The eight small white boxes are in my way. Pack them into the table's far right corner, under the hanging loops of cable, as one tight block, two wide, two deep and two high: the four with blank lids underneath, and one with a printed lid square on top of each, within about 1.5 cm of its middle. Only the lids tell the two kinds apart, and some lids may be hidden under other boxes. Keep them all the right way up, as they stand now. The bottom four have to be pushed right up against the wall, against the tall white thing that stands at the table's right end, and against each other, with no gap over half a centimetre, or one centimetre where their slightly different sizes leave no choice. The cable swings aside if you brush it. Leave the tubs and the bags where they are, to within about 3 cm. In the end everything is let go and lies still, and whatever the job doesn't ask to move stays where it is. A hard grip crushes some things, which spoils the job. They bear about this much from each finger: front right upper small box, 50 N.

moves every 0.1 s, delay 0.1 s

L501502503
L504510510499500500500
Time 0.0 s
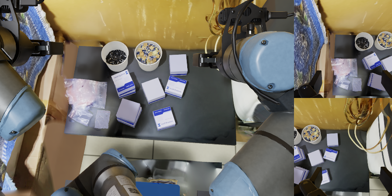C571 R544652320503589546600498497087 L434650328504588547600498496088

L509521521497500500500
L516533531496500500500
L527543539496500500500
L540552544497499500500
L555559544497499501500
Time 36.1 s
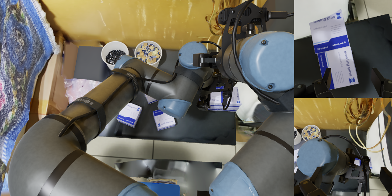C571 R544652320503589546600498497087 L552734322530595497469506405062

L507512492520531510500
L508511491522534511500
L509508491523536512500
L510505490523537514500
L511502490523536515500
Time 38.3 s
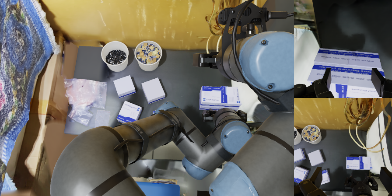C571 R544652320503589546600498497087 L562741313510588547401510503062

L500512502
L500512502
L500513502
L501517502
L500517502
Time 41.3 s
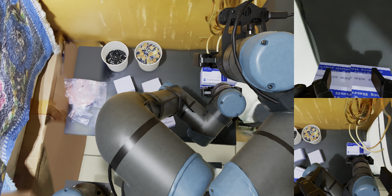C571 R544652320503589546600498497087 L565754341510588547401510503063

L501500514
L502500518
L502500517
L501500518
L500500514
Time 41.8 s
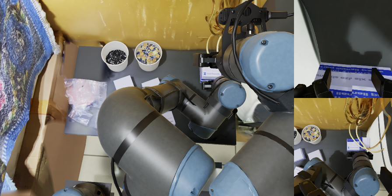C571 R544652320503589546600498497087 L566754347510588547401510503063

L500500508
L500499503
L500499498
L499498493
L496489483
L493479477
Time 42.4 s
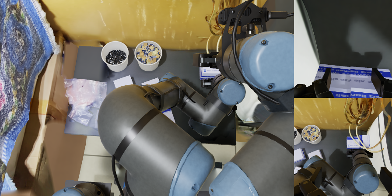C571 R544652320503589546600498497087 L565754348510588546401510503063

L481469474500492500525
L471466475500484500525
L463463475500478500524
L463464475500479499511
L463464475500479499500
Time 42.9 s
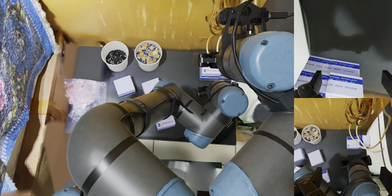C571 R544652320503589546600498497087 L554741336501588547402510484088

L463464475501478500500
L477477484501486500500
L490490493501494500500
hold
hold
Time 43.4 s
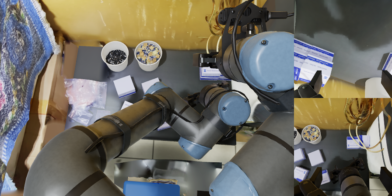C571 R544652320503589546600498497087 L543730329491588547408511463087

hold
L495503502498498498500
L484510506495491494500
L467520511491480487500
L453527514487470481500
L443531514484462475500
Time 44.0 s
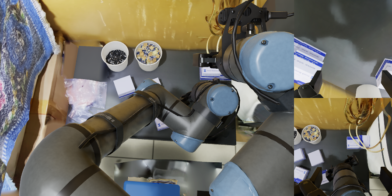C571 R544652320503589546600498497087 L536735331493592539416516448087

L440529511482456471500
L441525507482451469500
L446517505482450468500
L452510504484451468500
L459503504486455470500
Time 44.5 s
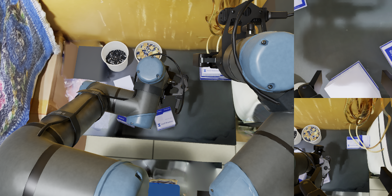C571 R544652320503589546600498497087 L510747335519597515482519403087

L467498504488461474500
L476494505491470479500
L485495504494481487500
L493497502498491494500
L498499500
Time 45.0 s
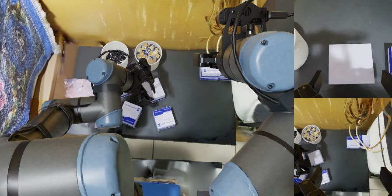C571 R544652320503589546600498497087 L498746337543589516534500406087

hold
hold
hold
L503504502
L506509502
L509514502
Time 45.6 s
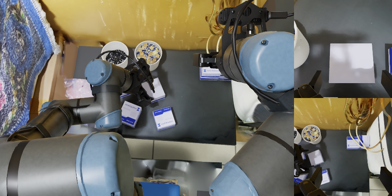C571 R544652320503589546600498497087 L498747337544588517536500407087

L507512502
L506511501
L505510502
L506512503
L506513503
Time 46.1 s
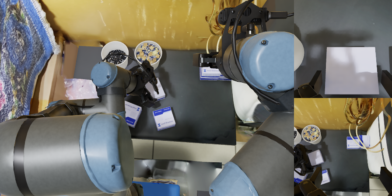C571 R544652320503589546600498497087 L501752338544588517536500407087

L507513503
L504509502500500500460
L502505501500500500460
L500501501500500500460
L501500500500500500460
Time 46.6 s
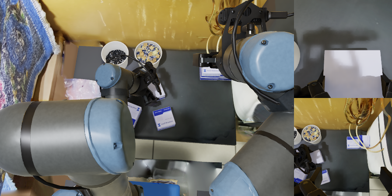C571 R544652320503589546600498497087 L503756339544588517536500407070

L500493500500500500460
L500487500500500500460
L496475484500500500460
L493469468
L490464454
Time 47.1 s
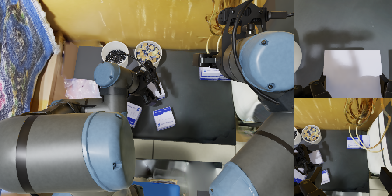C571 R544652320503589546600498497087 L503750335544588517536500407069

L490464454
L493477471
L497490488
hold
hold
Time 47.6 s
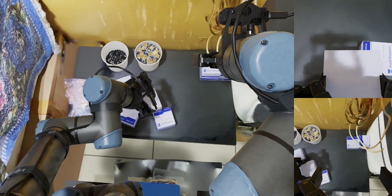C571 R544652320503589546600498497087 L499740322544588517536500407069

hold
L506499504500502500490
L522498513500506500490
L547498524500511501490
L574501530500515501490
L599508527500518501490
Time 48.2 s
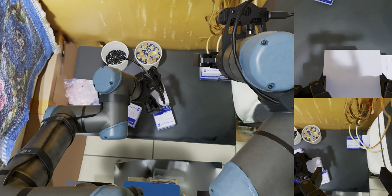C571 R544652320503589546600498497087 L510739327545588513527500404069

L618516517500519500490
L626524503500519500490
L621528489500518500490
L601527480500515500490
L567520482500509500490
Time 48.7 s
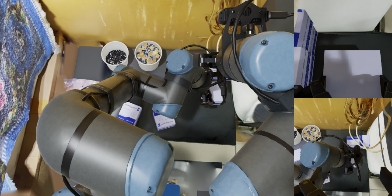C571 R544652320503589546600498497087 L562748330547588500499500400069

L530510490500504500490
L507503498
hold
hold
hold
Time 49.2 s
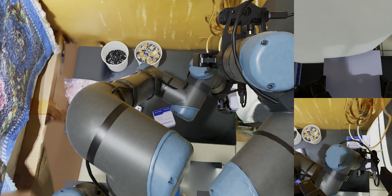C571 R544652320503589546600498497087 L574751327547588497493500400069

hold
L502505500
L503510500
L503511500
L502508499
L501505500
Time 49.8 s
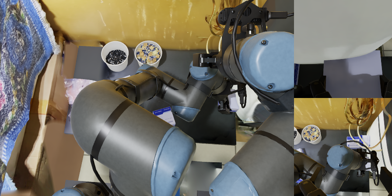C571 R544652320503589546600498497087 L575754327547588497493500400069

L500504499
L500502500500500500519
L500501500500500500519
L500500499499500500519
L500500500500500500514
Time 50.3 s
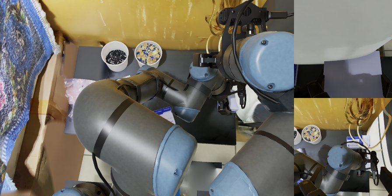C571 R544652320503589546600498497087 L575755327547588497493500400080

L498494500
L496488501
L491479500
L489473500
L488476496499508500500
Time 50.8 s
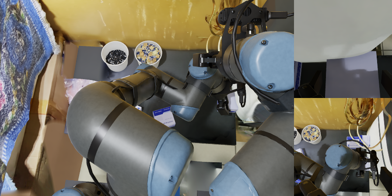C571 R544652320503589546600498497087 L573751327547588497493500400087

L488483492499516500500
L488488491500521500500
L488487492500521499500
L489488492500521500500
L489488492500522500500
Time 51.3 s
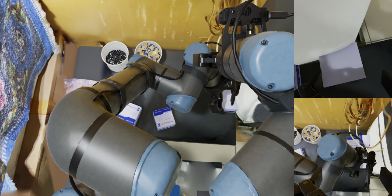C571 R544652320503589546600498497087 L567744324544588485468500405087

L489488491501522500500
L487487492500522499500
L492491495500514499500
L497495498500506500500
hold
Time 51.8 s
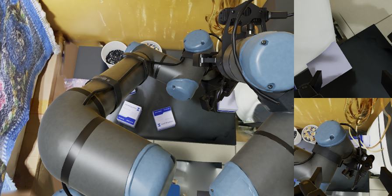C571 R544652320503589546600498497087 L563739321538588472442500419087

hold
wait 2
L497500502
L489502508502502500500
L476504516504504501500
L461507523506506502500
